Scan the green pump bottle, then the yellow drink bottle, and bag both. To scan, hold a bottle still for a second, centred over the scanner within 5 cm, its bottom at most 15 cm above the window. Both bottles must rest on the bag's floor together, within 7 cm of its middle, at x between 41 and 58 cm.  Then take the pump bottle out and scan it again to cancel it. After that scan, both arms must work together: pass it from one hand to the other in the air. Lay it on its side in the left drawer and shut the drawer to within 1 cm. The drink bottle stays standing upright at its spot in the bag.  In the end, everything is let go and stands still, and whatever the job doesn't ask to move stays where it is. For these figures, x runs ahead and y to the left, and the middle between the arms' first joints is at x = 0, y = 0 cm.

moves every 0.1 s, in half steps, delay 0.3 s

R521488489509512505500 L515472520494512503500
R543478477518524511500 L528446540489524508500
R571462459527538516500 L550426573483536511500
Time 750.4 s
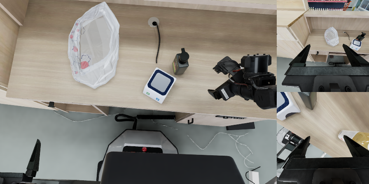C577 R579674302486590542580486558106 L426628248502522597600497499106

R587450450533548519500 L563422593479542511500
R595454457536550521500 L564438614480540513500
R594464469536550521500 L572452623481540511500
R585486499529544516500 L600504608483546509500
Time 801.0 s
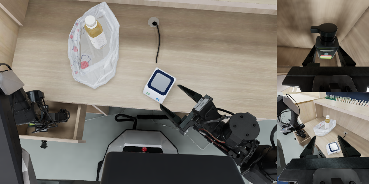C577 R525631279429523566568500573068 L397732270474597500507501400060

L502504488
L500502490
L500502490
L500502488
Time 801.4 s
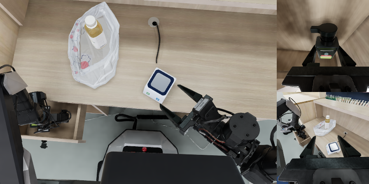C577 R525631279429523566568500573068 L397736270474597499507501400060

L500502490
L501502492
L501502494
hold
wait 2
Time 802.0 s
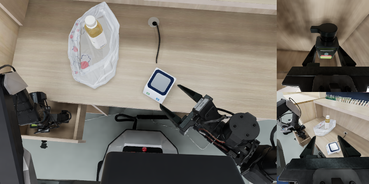C577 R525631279429523566568500573068 L397736269474596498507500400060

L500500500500500500519
L500500500500500500519
L500500500500500500517
hold
hold
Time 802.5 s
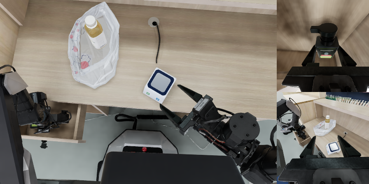C577 R525631279429523566568500573068 L397736269474596498507500400069

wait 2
L500468500502496500500
L500434500502492500500
L499390504502488500500
L499366506502484500500
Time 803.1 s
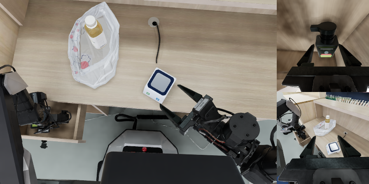C577 R525631279429523566568500573068 L397736269474596498507500400078

L499368496504472501495
L500380486504462501495
L504428459502448498482
L506470444504438497485
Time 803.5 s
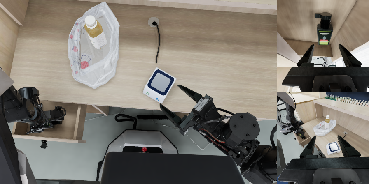C577 R525631279429523566568500573068 L397719268474596495515499401078

L507498430501434496478
L511506427501432496485
L507508430502432498478
L509508428499432496485
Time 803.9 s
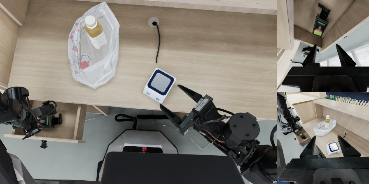C577 R525631279429523566568500573068 L398703261478597489554502416057

L509508428499432496478
L509508428501432496485
L510520432501438496483
L509532438499444496490
